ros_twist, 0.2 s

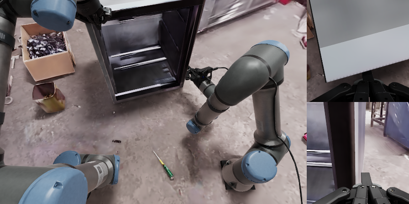R 571 -172 176, 91 37 -21, 38 -93 0, 0. L 423 244 553, 43 2 -90, 4 -100 0, 1. Camera -143 47 938, 53 -1 -85, 0 -100 1

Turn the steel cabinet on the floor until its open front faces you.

right_twist: {linear: {x: -0.005, y: 0.009, z: 0.001}, angular: {x: 0.00, y: 0.00, z: 0.00}}
right_gripper: {position: 0.000}
left_twist: {linear: {x: 0.005, y: 0.011, z: -0.004}, angular: {x: -0.01, y: -0.01, z: -0.01}}
left_gripper: {position: 0.001}
